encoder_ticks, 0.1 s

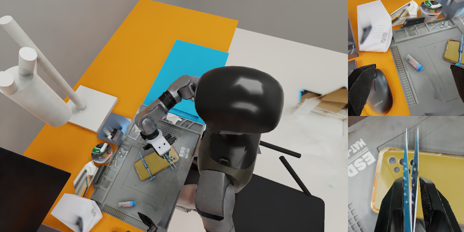R joints -66 -23 70 17 9 -3 78, 172 29 22, -52 31 -80, 54 84 -3, 15. L joints 20 39 72 -47 -18 72 -79, 169 281 168, 77 -30 -57, -35 -94 3, 82. Camera 65 201 746, 17 -42 -89, -94 -35 -1
1294,1785,2849,2243,2147,2012,2939,15,2281,2490,2866,1516,1838,2862,1147,82

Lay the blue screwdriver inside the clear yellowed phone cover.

1261,1695,2793,2080,2215,2135,2957,13,2268,2484,2805,1457,1838,2897,1189,75
